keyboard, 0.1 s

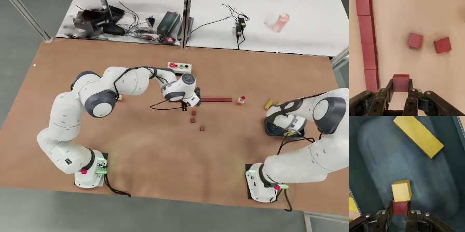R 700 1151 454, 8 99 11, -47 13 -87, 28. L 79 1116 542, -1 100 3, 0 3 -100, 28. Camera 1178, 1 92 39, 100 -2 0

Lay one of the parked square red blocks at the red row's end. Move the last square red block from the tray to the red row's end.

R> a1 r9 s1 x28 L> a21 f1 w13 x27
